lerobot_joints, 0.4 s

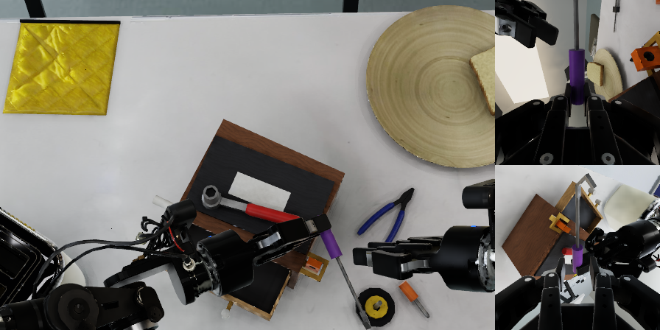R joints 95 -69 -34 107 -56 26 24, 306 -157 240, 21 73 -64, -32 67 66, 33. L joints -50 18 6 -86 31 6 -23, 351 -97 209, 37 -90 -22, 0 24 -97, 16. Camera 101 5 1175, 33 -1 -94, -3 -100 0
{"right_j1.pos": 95.1, "right_j2.pos": -69.3, "right_j3.pos": -33.9, "right_j4.pos": 106.6, "right_j5.pos": -55.6, "right_j6.pos": 25.9, "right_j7.pos": 24.1, "right_grip.pos": 38, "left_j1.pos": -50.5, "left_j2.pos": 18.2, "left_j3.pos": 5.6, "left_j4.pos": -85.7, "left_j5.pos": 31.2, "left_j6.pos": 6.1, "left_j7.pos": -22.7, "left_grip.pos": 18}

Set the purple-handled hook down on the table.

{"right_j1.pos": 95.2, "right_j2.pos": -69.3, "right_j3.pos": -34.0, "right_j4.pos": 106.6, "right_j5.pos": -55.7, "right_j6.pos": 25.9, "right_j7.pos": 24.2, "right_grip.pos": 39, "left_j1.pos": -47.6, "left_j2.pos": 25.1, "left_j3.pos": 8.2, "left_j4.pos": -90.7, "left_j5.pos": 40.0, "left_j6.pos": 16.5, "left_j7.pos": -27.6, "left_grip.pos": 0}
